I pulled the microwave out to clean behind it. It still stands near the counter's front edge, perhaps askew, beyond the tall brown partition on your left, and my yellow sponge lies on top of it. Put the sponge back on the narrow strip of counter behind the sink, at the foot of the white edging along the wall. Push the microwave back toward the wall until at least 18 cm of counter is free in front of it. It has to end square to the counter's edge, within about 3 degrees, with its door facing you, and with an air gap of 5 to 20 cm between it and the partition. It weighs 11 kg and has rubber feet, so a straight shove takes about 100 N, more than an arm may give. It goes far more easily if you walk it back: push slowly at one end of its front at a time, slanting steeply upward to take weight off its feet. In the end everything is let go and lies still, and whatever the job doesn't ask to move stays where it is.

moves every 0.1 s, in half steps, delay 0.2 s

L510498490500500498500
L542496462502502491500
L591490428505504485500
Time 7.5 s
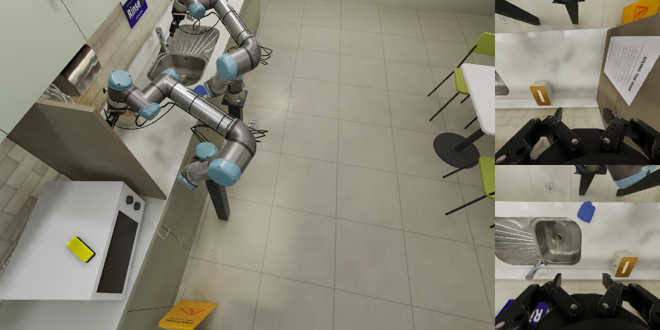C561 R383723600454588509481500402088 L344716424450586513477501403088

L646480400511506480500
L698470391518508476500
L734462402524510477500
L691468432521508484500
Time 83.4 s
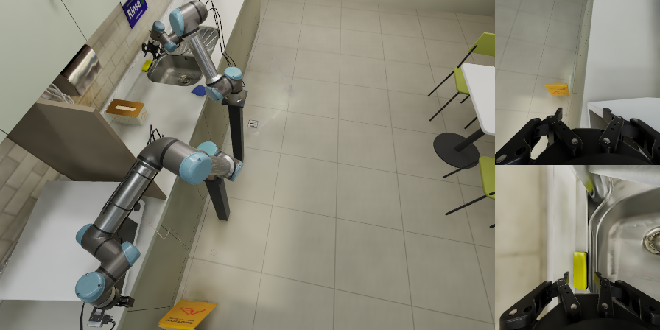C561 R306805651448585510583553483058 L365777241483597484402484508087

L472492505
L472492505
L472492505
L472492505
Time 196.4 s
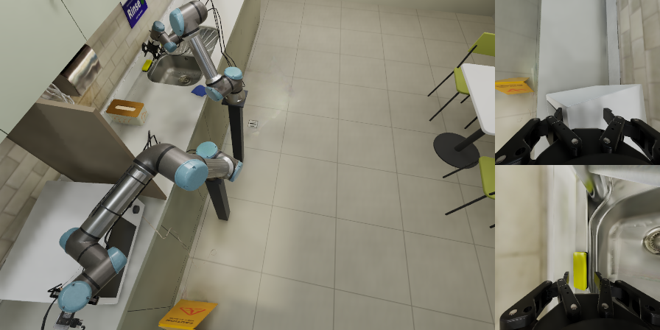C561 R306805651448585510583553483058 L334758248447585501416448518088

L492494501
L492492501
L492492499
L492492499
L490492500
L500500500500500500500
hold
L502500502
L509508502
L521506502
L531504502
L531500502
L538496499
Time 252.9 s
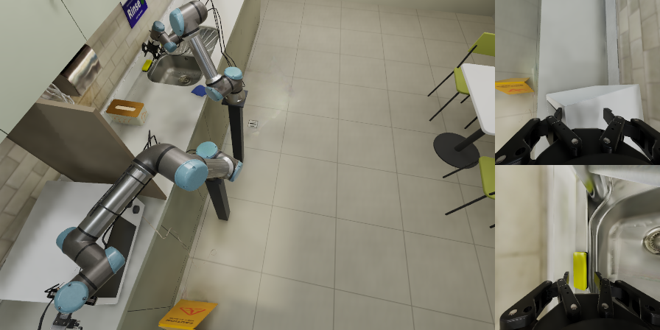C561 R306805651448585510583553483058 L334755247448585501416448518088

L483490505
L483490505
L483490505
L483490505
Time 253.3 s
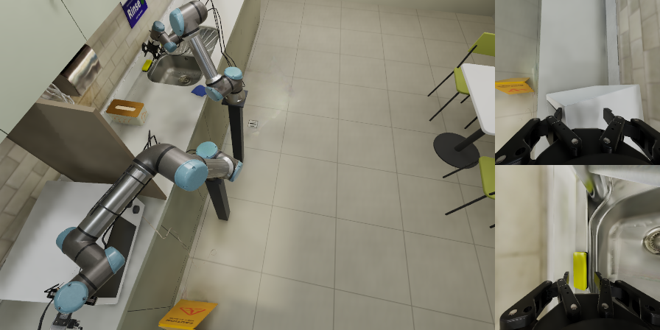C561 R306805651448585510583553483058 L334755247448585501416448518088

L481490506
L481490506
L481490506
L481490506
L481490506
L481490506
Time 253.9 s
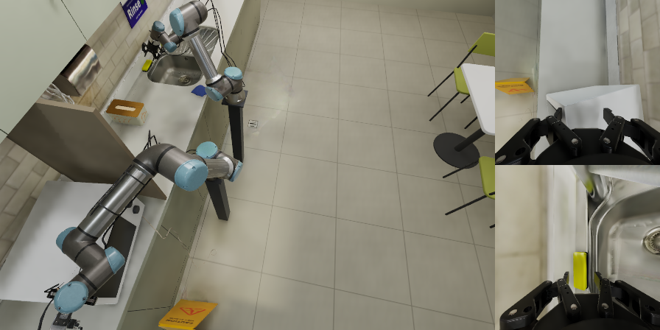C561 R306805651448585510583553483058 L334755247448585501416448518088

L481490506
L481490506
L481490506
L481490506
L481490506
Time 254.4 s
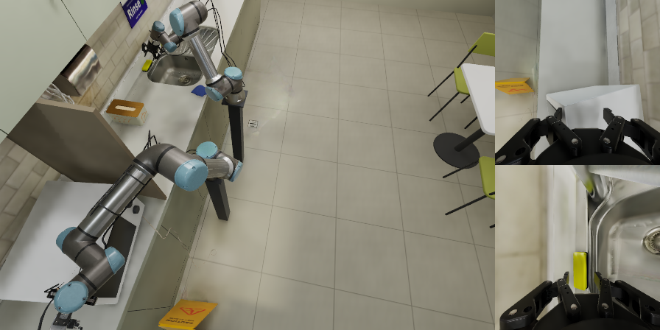C561 R306805651448585510583553483058 L334755247448585501416448518088

L481490506
L481490506
L481490506
L481490506
L481490506
L481490506
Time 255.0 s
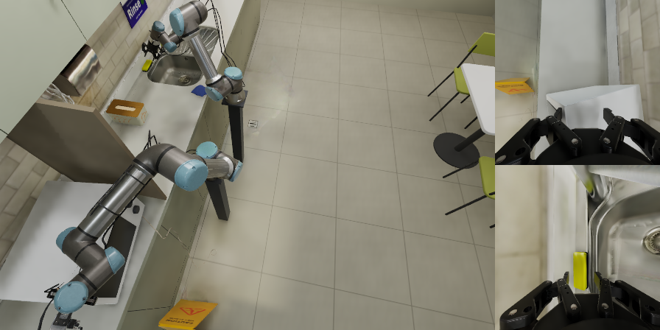C561 R306805651448585510583553483058 L334755247448585501416448518088

L481490506
L481490506
L481490506
L481490506
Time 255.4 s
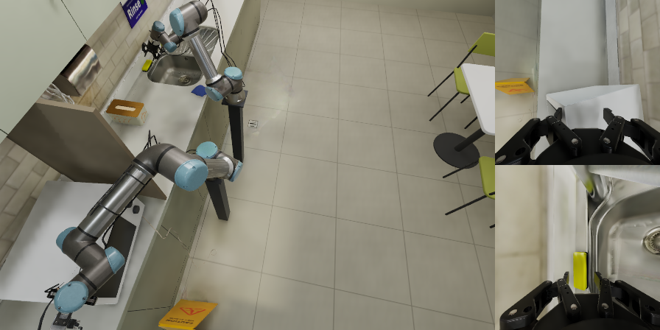C561 R306805651448585510583553483058 L334755247448585501416448518088

L481490506
L481490506
L479490506
L479490506
L479490506
L479490506
L479490506
L479490506
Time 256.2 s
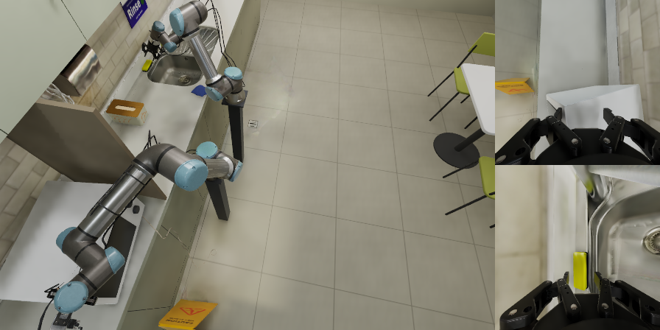C561 R306805651448585510583553483058 L334755247448585501416448518088

L479490506
L479488506
L479488506
L477488506
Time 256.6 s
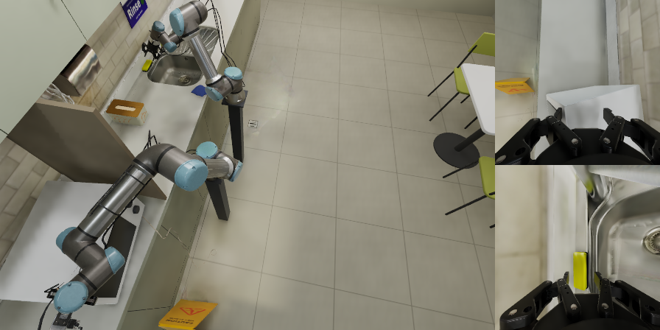C561 R306805651448585510583553483058 L334755247448585501416449518088

L477488506
L477488506
L477488506
L500500500500500500500
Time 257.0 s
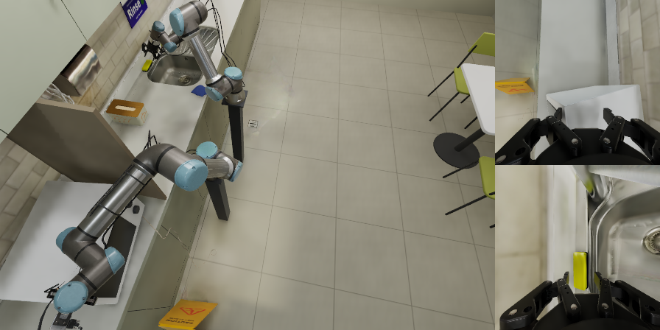C561 R306805651448585510583553483058 L333755247448585501416449518088

hold
hold
hold
L512500500
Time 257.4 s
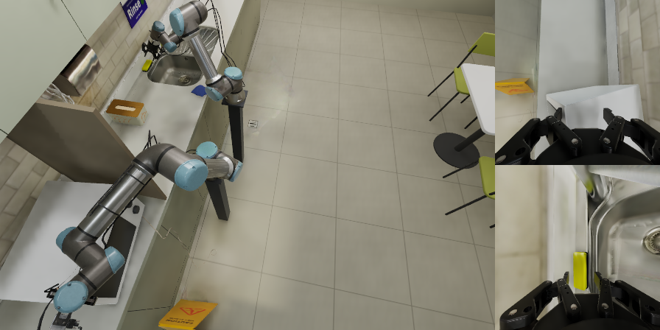C561 R306805651448585510583553483058 L333755247448585501416448518088

L524500500
L524500500
L534498498
L540494499
L535496500
L538496499
L542496498
